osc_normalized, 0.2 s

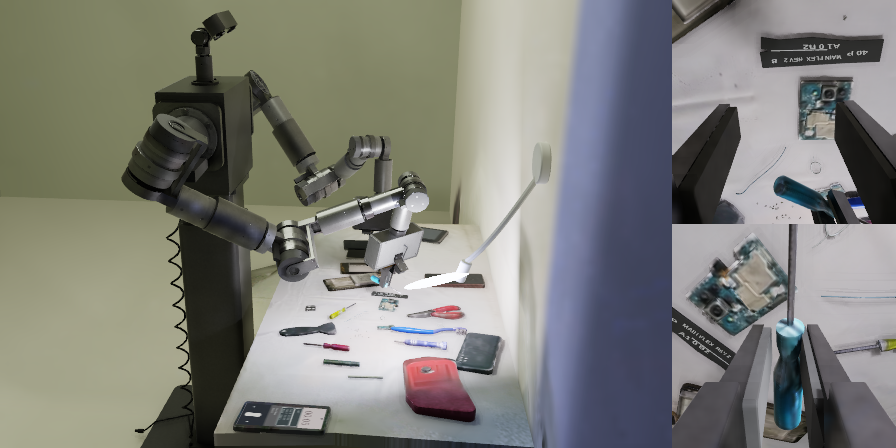R 471 -75 87, -18 18 -97, -72 -70 0, 11. L 451 31 119, -2 -14 -99, 99 -13 0, 37. Camera 511 -1777 869, -9 93 -34, 100 10 0

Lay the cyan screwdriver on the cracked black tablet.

[-0.029, 0.059, -0.002, -0.019, 0.003, -0.403, 1.00, 0.002, 0.001, -0.001, 0.000, 0.000, 0.000, 0.08]
